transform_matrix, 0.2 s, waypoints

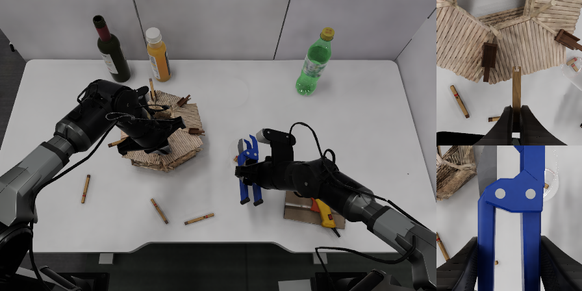R 257 -82 139, 33 45 -83, 4 -89 -46, 46. L 297 111 188, 4 -25 -97, 32 -91 25, 6. Camera -5 -8 859, 42 0 -91, 1 -100 0
right matrix: 0.942 0.039 0.333 0.257 -0.120 -0.887 0.446 -0.082 0.313 -0.460 -0.831 0.139; gripper: 0.046
left matrix: 0.946 0.320 0.043 0.297 0.320 -0.913 -0.252 0.111 -0.041 0.252 -0.967 0.188; gripper: 0.006

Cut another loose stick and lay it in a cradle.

right gripper: 0.045
left matrix: 0.974 0.222 0.037 0.299 0.225 -0.959 -0.172 0.130 -0.003 0.175 -0.984 0.181; gripper: 0.000
